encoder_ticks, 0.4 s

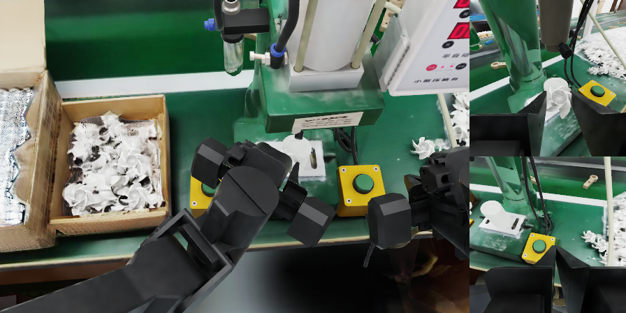R joints 39 69 39 -13 17 15, 292 -133 138, 72 22 -66, 30 -95 1, 0. L joints -47 84 35 25 -16 -6, 313 42 138, 80 -45 -40, -50 -87 -2, 26. Camera 52 99 676, 45 1 -90, 4 -100 1
2497,2833,2495,1896,2239,2215,0,1509,3006,2443,2329,1861,1975,26

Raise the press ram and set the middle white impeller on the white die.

2497,2833,2495,1896,2239,2214,0,1539,3114,2533,2351,1892,1988,16
